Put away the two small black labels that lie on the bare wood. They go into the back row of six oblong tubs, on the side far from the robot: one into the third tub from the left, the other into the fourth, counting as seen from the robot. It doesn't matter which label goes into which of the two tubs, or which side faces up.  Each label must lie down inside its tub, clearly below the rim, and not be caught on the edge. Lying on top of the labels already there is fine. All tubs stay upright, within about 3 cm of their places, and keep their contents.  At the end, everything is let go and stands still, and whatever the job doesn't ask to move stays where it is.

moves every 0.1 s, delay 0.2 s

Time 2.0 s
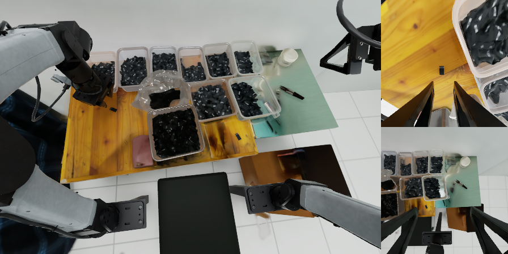C570 R584557312496587549599498512098 L436622318498600503534498594037

L503507493496499498500
L503506493496499498500
L503506493496499498500
L503505493496499498500
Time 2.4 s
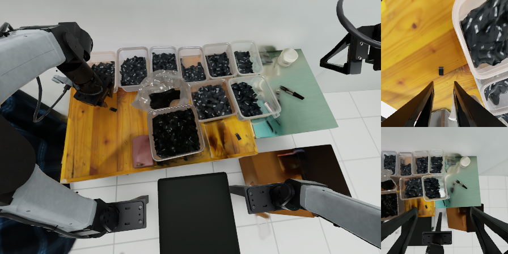C570 R584557312496587549599498512098 L436623318498600503533498594037

L502503494497500499500
L501501495
L501500495
L500499496
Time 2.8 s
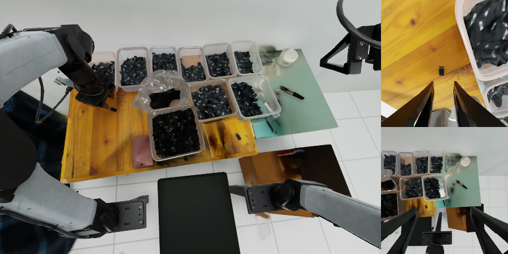C570 R584557312496587549599498512098 L436624318499600501532499595037

L500500496
L500499497
L500499498
hold
hold
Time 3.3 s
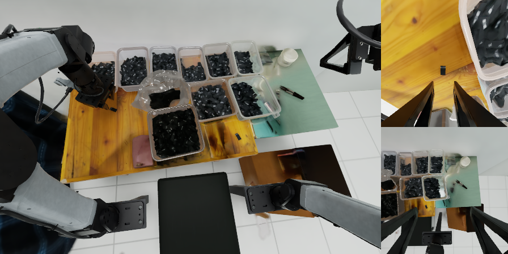C570 R584557312496587549599498512098 L436624317499600500532500595037

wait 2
L499507501
L498514501
L497521501
L496524506
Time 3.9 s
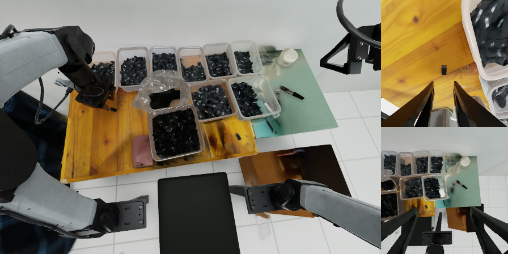C570 R584557312496587549599498512098 L436625316500600498532502595037

L495522510504499500500
L495518513505499500500
L495514513506500501500
L496511513506500501500
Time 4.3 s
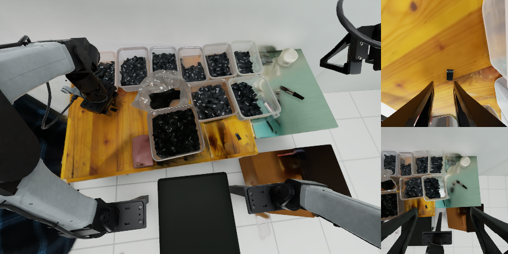C570 R584557312496587549599498512098 L437632313500600494532505595037

L497510512505500501500
L497509512505500501500
L497508511505500500500
L497507510504500500500
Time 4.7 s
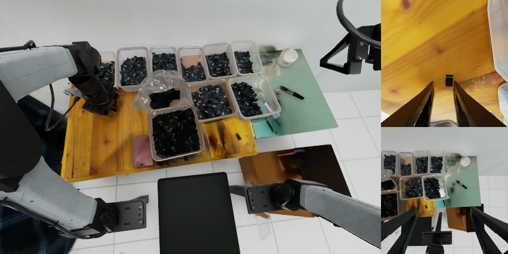C570 R584557312496587549599498512098 L436634314500600495532504595037

L497508510504500500500
L497509510504500500500
L497509510504500501464
L497509510504500501464
L497508507503500501486
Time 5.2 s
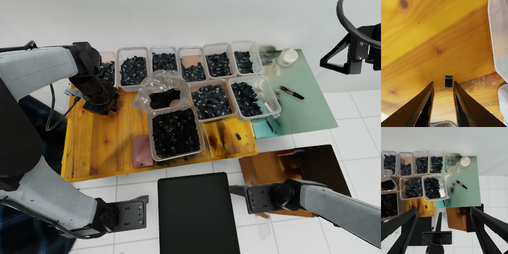C570 R584557312496587549599498512098 L436635315500600496532504595026

L497508505502500501491
L497508505502500501491
L498508504502500500491
L498508504
L498508504
L498508504
L497508503
L497508503
L497508503
L497508503
L497508503
L497499503
L497491503
L500468507503502501491
L502446510503504502491
L512427520508517504490
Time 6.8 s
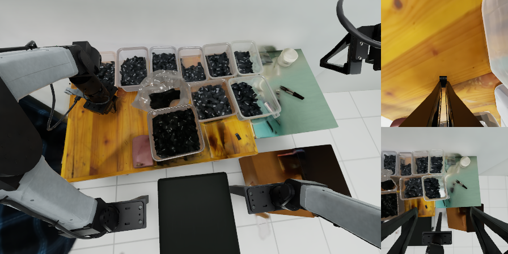C570 R584557312496587549599498512098 L436635315501600497532503595011

L522416527513530506490
L538424533515541509490
L546435538515546511490
L549455545516548513490
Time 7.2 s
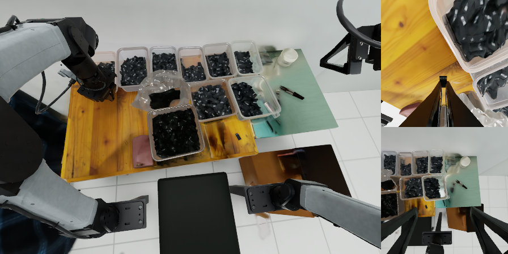C570 R584557312496587549599498512098 L441620323499600504546497589011

L548471549516549513491
L548486553515549514490
L549494559516549514491
L552496566519547513490
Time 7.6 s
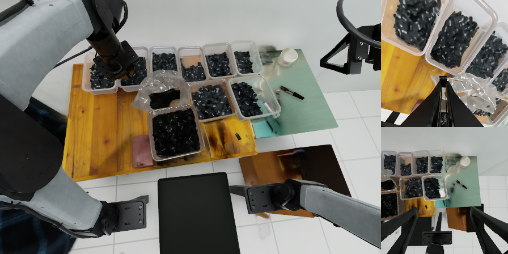C570 R584557312496587549599498512098 L458607335497598519582492556011

L554494570522546511491
L546503565520534508490
L538512558517523505490
L525518545513512503491
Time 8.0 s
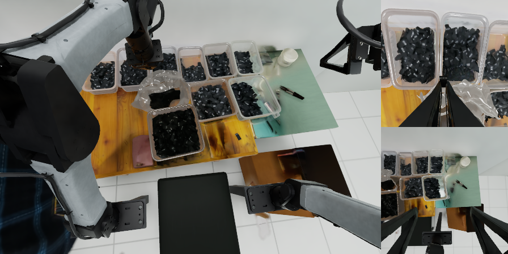C570 R584557312496587549599498512098 L474612350499596528599497513011

L517517537512506502490
L511510530512503501490
L509503528512502500491
L508501524511502500490
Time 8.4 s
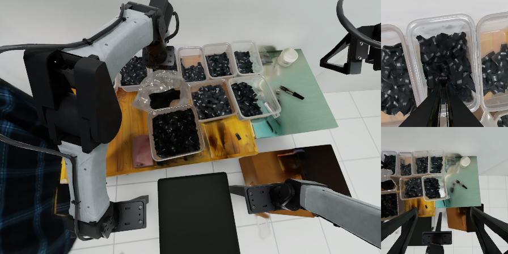C570 R584557312496587549599498512098 L481623357501595531600500499011

L507504520509501500490
L506504516508501501490
L505502515508501501491
L505499514508501501519
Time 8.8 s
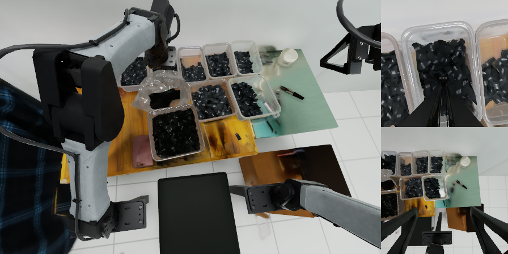C570 R584557312496587549599498512098 L482625360501594534600499498011

L506496515508501500519
L506494515508501500516
L506493515508501500500
L506494514507501501500
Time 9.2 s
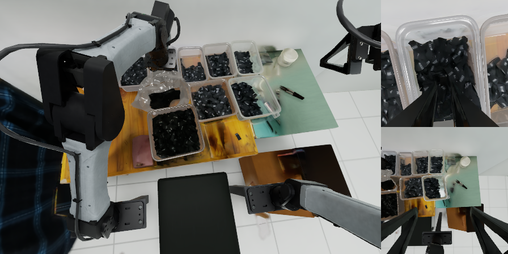C570 R584557312496587549599498512098 L482627360501594534600500499028

L506494514507501501500
L505494512506501501500
L503494510505501500500
L501494508504501500500
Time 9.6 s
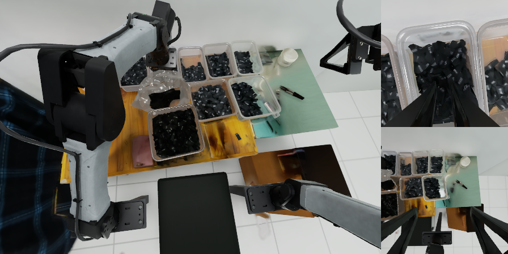C570 R584557312496587549599498512098 L483627362501593537600500498029

L500495506
L500496503
L499497502
L499498501
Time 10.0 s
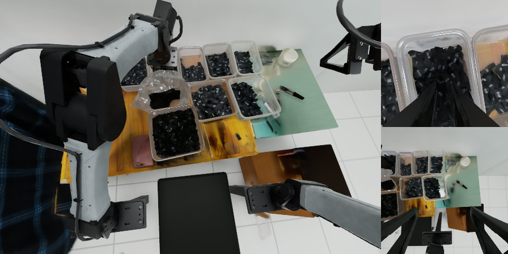C570 R584557312496587549599498512098 L483626364501592540600501497029

L500497501
L500497501
L499498501
hold
hold
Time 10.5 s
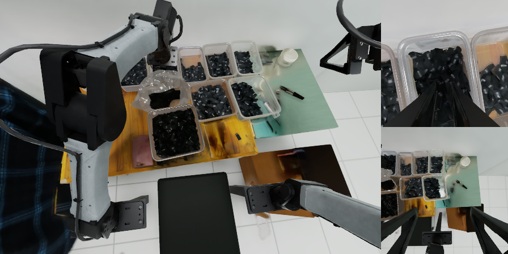C570 R584557312496587549599498512098 L483626364501591541600501497029

hold
R495506497500500500460 L500492497
R491513494499499500460 L499485495
R479530487497496499460 L498469490
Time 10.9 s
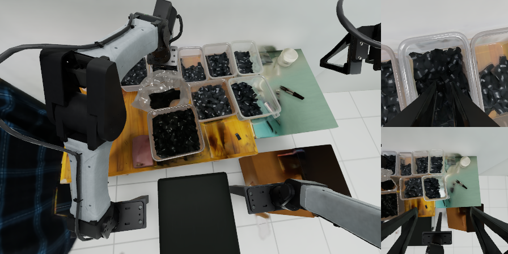C570 R584557312496587549599498512089 L483626364501591541600501497029

R470538481496492498477 L496454485
R462548475495488497487 L493440480
R461553475494487496500 L491428477
R460558475493487496500 L486424474
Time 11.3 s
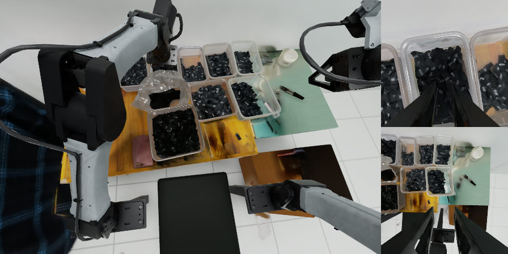C570 R576570307492591540598500521037 L483624363500592539600501497029

R461559477492487496500 L480429470
R467562482493487496500 L470443465
R472564486493488497500 L461455462
R480560492496492498500 L455469458496500500500
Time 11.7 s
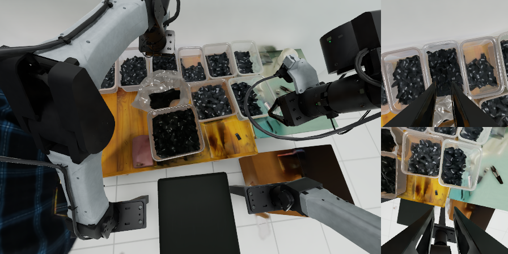C570 R562591296489596525592500540037 L481605359501590543600501496029

R485556498499495498500 L454479457496500500500
R490546503 L459484459496501499500
R493538506 L464485462497502498500
R496528508504501500500 L474486471499503497500
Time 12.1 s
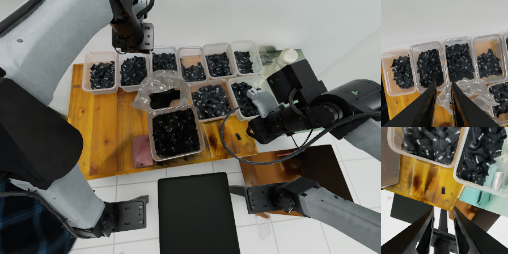C570 R556611290489598515587502550037 L466596350498591542600503499029

R497523507503501500500 L483487475499503497500
R498518505 L494490482500503497500
R500516503 L501492486500503497500
R500511501 L503493487500503497500
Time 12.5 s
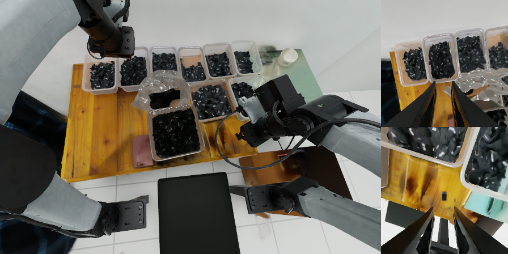C570 R554620291488598517586502550037 L456594344497591541600503500029

R501507499 L503491489500502497500
R502504498 L502490489501501497500
R502504497 L502490490501501497500
R503505496 L501491491
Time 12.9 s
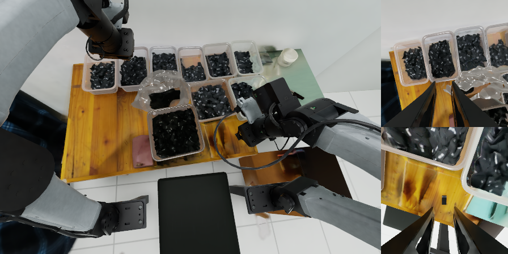C570 R554623293487597519586501550037 L456595343498592540600503498029

R503504496 L501494495
R503504496 L500500496
R502503497 L499504497
R502502498 L499504498
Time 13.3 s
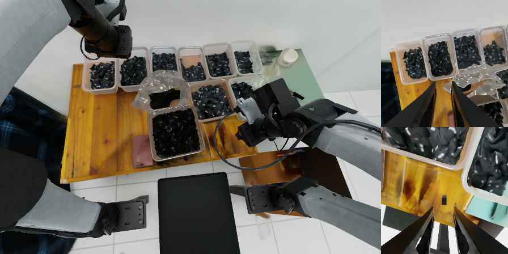C570 R554623293488597519587501550037 L457591342501591542600501497029

R502501499 L499502499
L499502499
L500502499
hold
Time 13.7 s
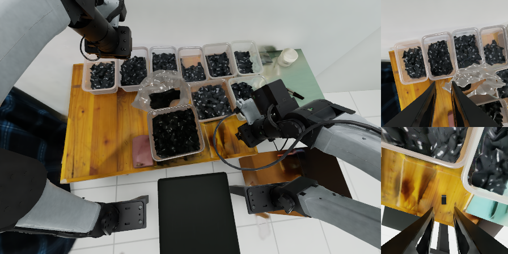C570 R554624292489598518587500550037 L457591341501591542600500497029

hold
hold
hold
hold
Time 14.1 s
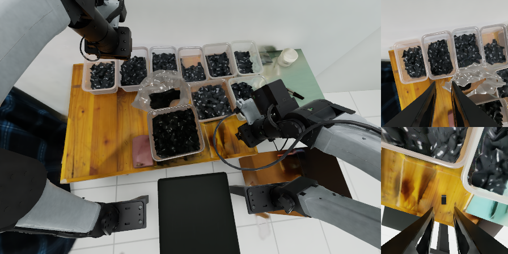C570 R554624292489598518587500550037 L457592341501591541600500497029

R500508499
R500517499500501500500
R500524499
R498524503
R496518508504502502500
R494513511505501503500
R494509511505501503500
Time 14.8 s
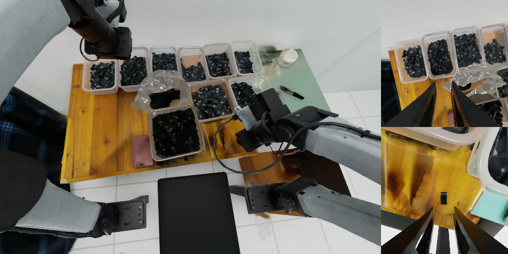C570 R556632289492599514587500549037 L457592341501591541600500497029

R495507509505501502500
R495506508504501502500
R496506507504501502500
R496508505503500502500
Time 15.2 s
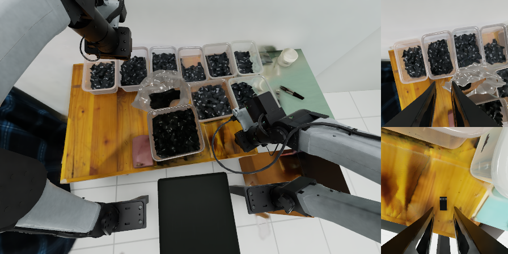C570 R555635290491598516587500549036 L457592341501591541600500497029

R497509504
R497510503
R497510503
R497510503502500501464
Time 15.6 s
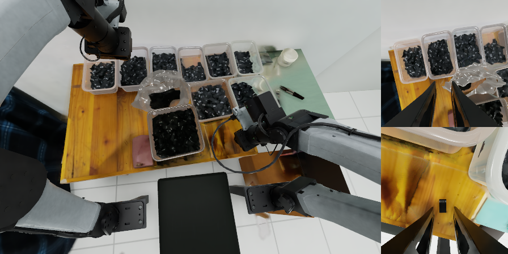C570 R555635291491598517588500548036 L457592341501591541600500497029

R497510502502500501464
R498507500501500501485
R499507499501500501490
R499507499500500500490
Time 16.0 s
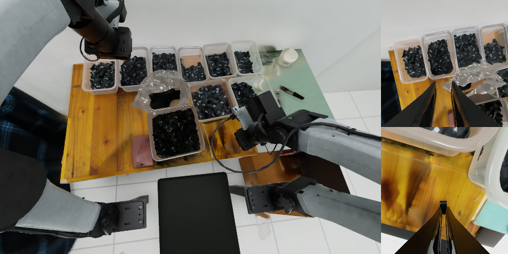C570 R555635292490598518588500548011 L457592341501591541600500497029

R499507499500500500490
R499507499
R499507499
R499507499
R499507499
R499507499
R499507499
R499507499
R499507499
R499499499
R499490499
R499467500
R498444502
R489422516503500502490
R483415525503500502490
R475435537502502501490
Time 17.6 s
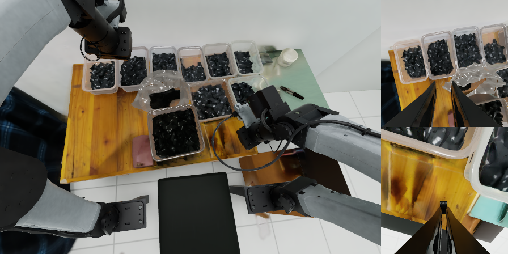C570 R554626293490598518588500548011 L457592341501591541600500497029

R468457545501504501490
R463483554501505500490
R459492562504506502490
R455492570508507504490
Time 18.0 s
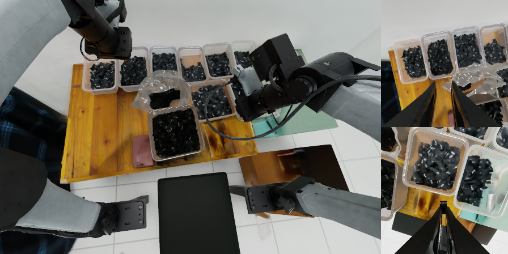C570 R544606308487596523588500547011 L457592341501591541600500497029

R451490577511507505490
R448487583514508506490
R447487584515507507490
R449494581513506506490
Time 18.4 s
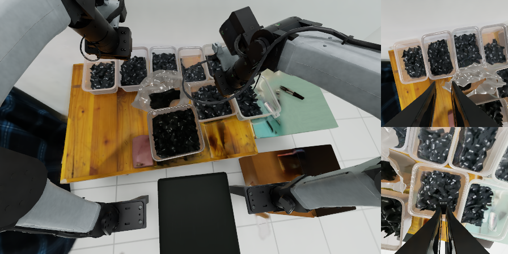C570 R532608328489596525591499542011 L457592341501591541600500497029

R452502578510505505490
R461517562507503504490
R471530545504502502490
R483534524
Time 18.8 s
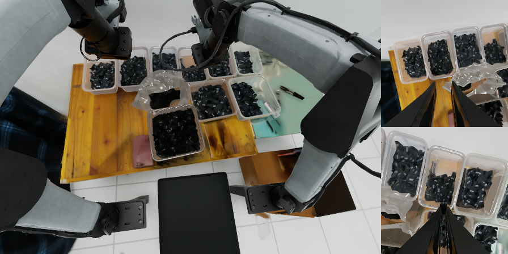C570 R516609353486592535593500537011 L457592341501591541600500497029

R485529520504501502490
R487519517505501503490
R488515516506500503490
R490516512505500502490
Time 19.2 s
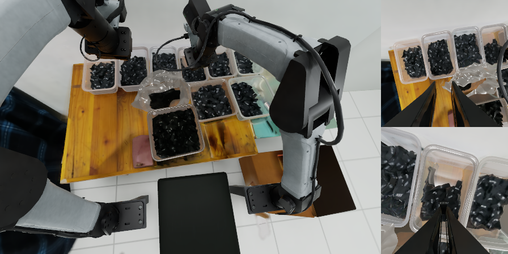C570 R513621359488594533593499536011 L457592341501591541600500497029

R492518509504500502490
R493515507503500501490
R493511507503500502490
R493507507503500502519
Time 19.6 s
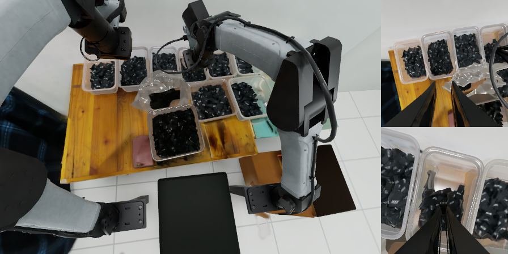C570 R512625361487593535593500536011 L457592341501591541600500497029

R493506506503500501519
R494505505503500501515
R494505505
R494505505
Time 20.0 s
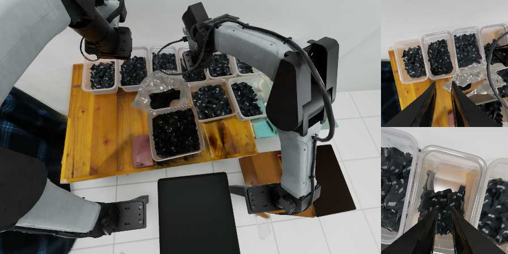C570 R512626362487592536593500536028 L457592341501591541600500497029

R494504505
R495504504
R496504502
R498503501
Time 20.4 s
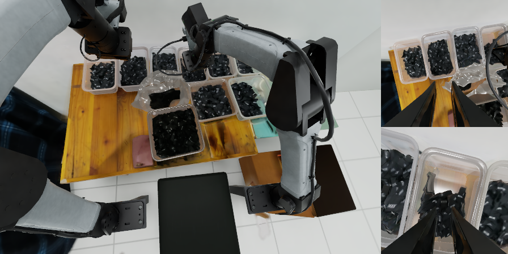C570 R511626362486592537593500536028 L457592341501591541600500497029

hold
hold
hold
hold
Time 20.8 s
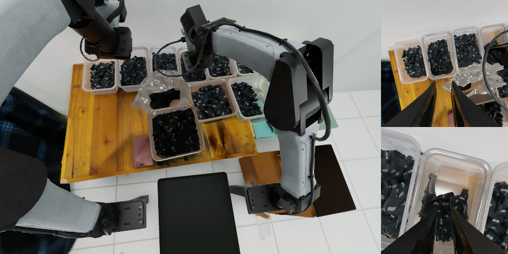C570 R510627363486591538593500536028 L457592341501591541600500497029

R501492499
R502484498
R503464495
R505445493
R504430494
R504423494
R505431492
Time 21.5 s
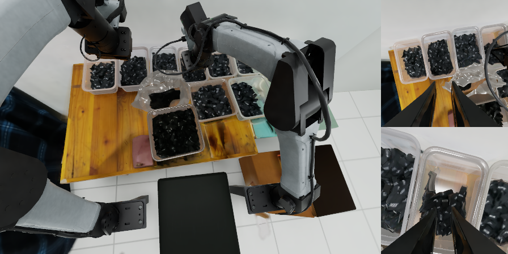C570 R511624362487592536593499536028 L457592341501591541600500497029

R507441489
R507453490
R506460492
R504462494503500502500
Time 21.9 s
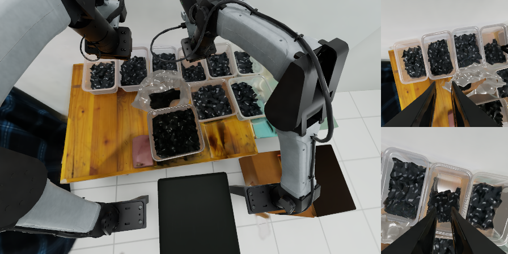C570 R511614362487592536593499536028 L457592341501591541600500497029

R503462496504500503500
R502461498504500503500
R502461498504500503500
R501463499505500503500
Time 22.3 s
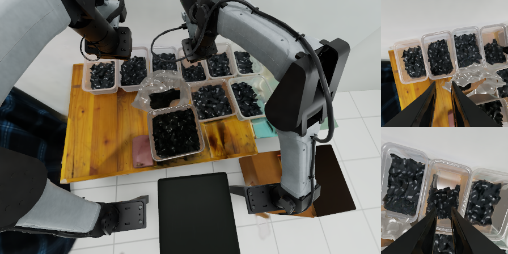C570 R511613361488593534593499536028 L457592341501591541600500497029

R501472499504500503500
R501487499
hold
R500509500
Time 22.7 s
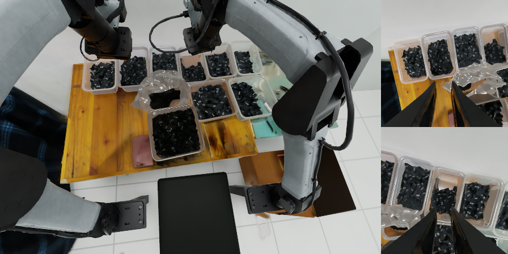C570 R512602360485591539593500536028 L457592341501591541600500497029

R500510500
R500509501
R500509501
R499509501
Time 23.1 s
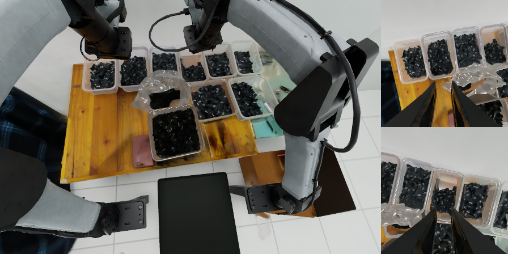C570 R512601360485591539593500536028 L457592341501591541600500497029

R499509501
R499508501
R499508501
R499508500
R499507500
R499504500
R499502500
R499502500
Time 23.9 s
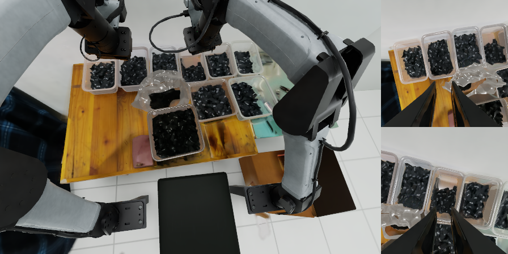C570 R512603360486591538593500536028 L457592341501591541600500497029

R499502500
hold
hold
hold
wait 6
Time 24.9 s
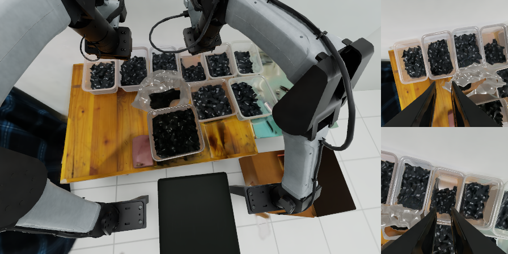C570 R512603360486591538593500536028 L457592341501591541600500497029

hold
hold
hold
hold
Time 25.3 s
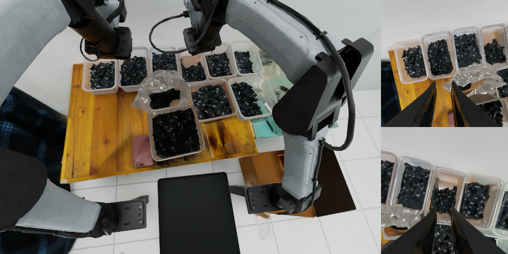C570 R512603360486591538593500536028 L457592341501591541600500497029

done
